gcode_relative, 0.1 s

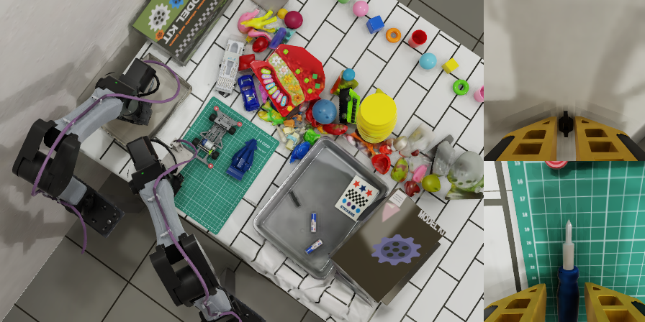R 183 90 20, 12 1 -99, 3 -100 0, 25. L 266 259 15, 0 0 -100, 36 -93 0, 9. Camera 213 -105 1422, 8 5 -100, 60 -80 1

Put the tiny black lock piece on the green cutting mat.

T1 G91 G1 X-0.1 Y0.2 Z1.3 A0.0 B0.0 C0.0 S25.6
T2 G91 G1 X0.0 Y0.0 Z0.0 A0.0 B0.0 C0.0 S0.0
